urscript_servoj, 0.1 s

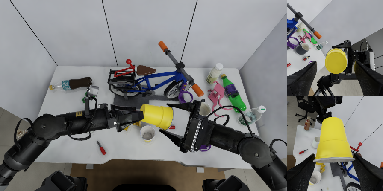R joints 35 52 -52 52 37 -84, 181 -67 393, 43 86 -29, 85 -27 45, 73. L joints -34 59 -59 -68 42 18, 182 30 428, 28 -94 -19, -52 -31 80, 74. Camera 1 -6 850, 49 2 -87, 3 -100 -1
servoj([0.6031, 0.9070, -0.9104, 0.9088, 0.6411, -1.4714]) # right
rq_move(69) # right
servoj([-0.6017, 1.0279, -1.0308, -1.1872, 0.7335, 0.3126]) # left
rq_move(65) # left

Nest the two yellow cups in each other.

rq_move(72) # right
servoj([-0.5601, 1.0091, -1.0183, -1.1951, 0.7934, 0.3163]) # left
